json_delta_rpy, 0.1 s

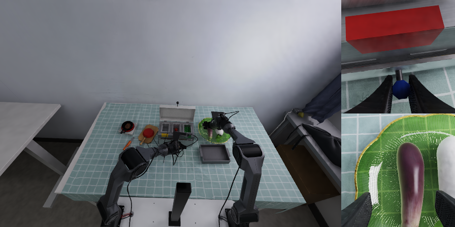R 522 -253 96, 51 0 -86, -2 -100 -1, 70. L 393 -4 48, 58 -9 -81, -16 -99 0, 17. Camera -110 38 865, 70 0 -71, 2 -100 2

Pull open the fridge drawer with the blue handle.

{"right": {"position": {"x": -1.3, "y": 6.4, "z": 6.4}, "rotation": {"roll": 0.1, "pitch": -0.4, "yaw": 0.0}, "grip": 0.71}, "left": {"position": {"x": -4.8, "y": 0.3, "z": -0.2}, "grip": 0.10}}
